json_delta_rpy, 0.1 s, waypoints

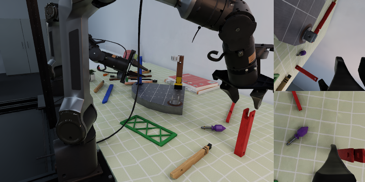R 394 -421 158, 53 6 -85, 17 -98 3, 45. L 316 -25 148, 79 -53 -32, 46 16 87, 23. Camera -46 -676 337, 42 84 -34, 89 -45 0

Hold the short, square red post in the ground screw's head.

{"right": {"position": {"x": -14.6, "y": -9.4, "z": -7.8}, "rotation": {"roll": 0.6, "pitch": 1.3, "yaw": -1.5}, "grip": 0.46}, "left": {"position": {"x": -0.2, "y": 0.0, "z": 0.8}, "rotation": {"roll": -0.4, "pitch": 0.0, "yaw": 0.4}}}
